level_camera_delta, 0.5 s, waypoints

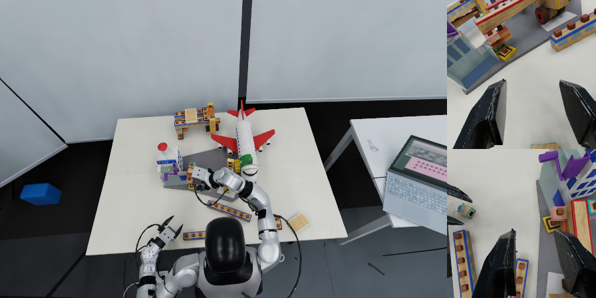R -132 930 395, -70 71 12, 18 1 98, 36. L -234 1056 269, 49 28 82, 73 38 -57, 50. Camera 1153, -2 85 52, 100 2 0

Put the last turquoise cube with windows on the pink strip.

R500500500500500500501 L447524451479501466501
